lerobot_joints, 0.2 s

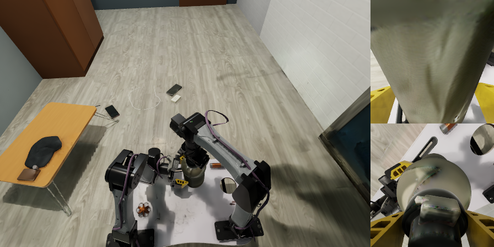R joints 36 98 100 -94 1 79, 239 -60 211, -1 -2 -100, -69 -72 2, 65. L joints -20 120 36 59 83 23, 247 -34 73, -24 -97 -5, -97 24 1, 94. Camera -92 -10 881, 62 -4 -78, -9 -100 -2
{"right_j1.pos": 35.7, "right_j2.pos": 97.6, "right_j3.pos": 100.1, "right_j4.pos": -93.5, "right_j5.pos": 0.7, "right_j6.pos": 79.2, "right_grip.pos": 69, "left_j1.pos": -19.8, "left_j2.pos": 119.6, "left_j3.pos": 36.1, "left_j4.pos": 59.3, "left_j5.pos": 83.5, "left_j6.pos": 23.5, "left_grip.pos": 100}

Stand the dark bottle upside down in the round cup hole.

{"right_j1.pos": 35.8, "right_j2.pos": 97.3, "right_j3.pos": 99.7, "right_j4.pos": -92.7, "right_j5.pos": 0.7, "right_j6.pos": 42.9, "right_grip.pos": 25, "left_j1.pos": -19.8, "left_j2.pos": 119.6, "left_j3.pos": 35.9, "left_j4.pos": 58.4, "left_j5.pos": 83.0, "left_j6.pos": 23.6, "left_grip.pos": 84}
